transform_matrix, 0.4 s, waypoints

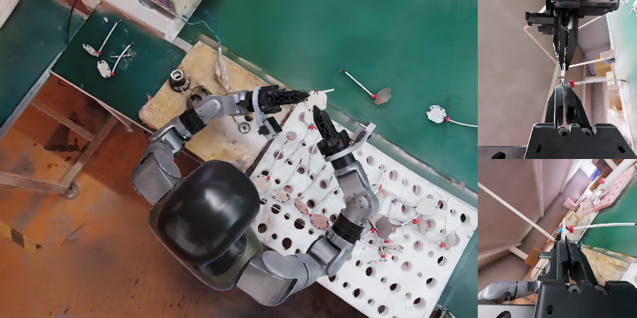R 330 -4 234, 36 92 16, 60 -10 -79, 2. L 335 33 233, 53 -70 48, 59 -10 -80, 1. Camera 41 -37 987, 13 11 -98, 66 -75 0
right matrix: 0.715 0.599 0.361 0.330 -0.381 -0.099 0.919 -0.004 0.586 -0.795 0.158 0.234; gripper: 0.002
left matrix: -0.611 0.585 0.533 0.335 -0.707 -0.101 -0.700 0.033 -0.356 -0.804 0.475 0.233; gripper: 0.001

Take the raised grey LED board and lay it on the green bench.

right matrix: 0.718 0.600 0.353 0.329 -0.371 -0.100 0.923 -0.004 0.589 -0.794 0.150 0.233; gripper: 0.030
left matrix: -0.620 0.583 0.526 0.334 -0.697 -0.101 -0.710 0.031 -0.360 -0.806 0.469 0.233; gripper: 0.000
